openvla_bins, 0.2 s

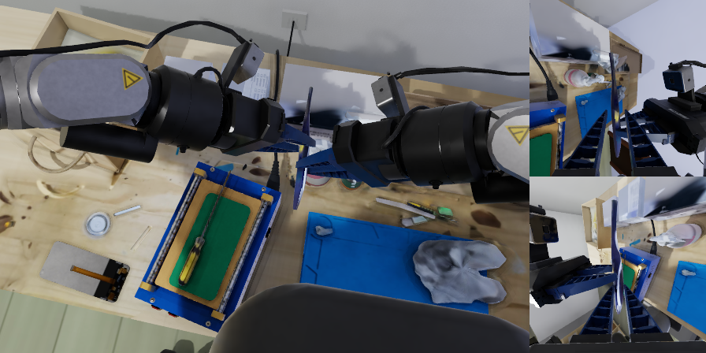R 61 -12 623, -75 8 65, 64 34 69, 17. L 50 -44 632, 79 15 59, 61 -15 -78, 30. Camera 848, 0 -32 -95

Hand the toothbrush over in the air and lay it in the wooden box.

128 128 128 128 128 128 0 130 128 130 128 128 128 75
